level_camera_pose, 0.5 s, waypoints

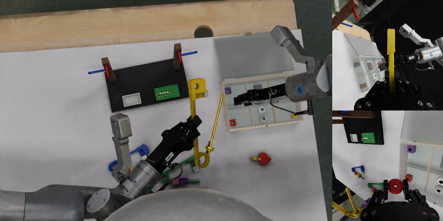R 181 1062 225, -62 79 -2, 78 62 9, 27. L 58 986 164, 65 16 74, 52 -80 -29, 8. Camera 1190, 0 98 19, 100 0 0
R545766306438579498578562509027 L515746291565516574552420471008

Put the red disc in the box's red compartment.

R546768303442581498581558509000 L515746291565516574552420471000
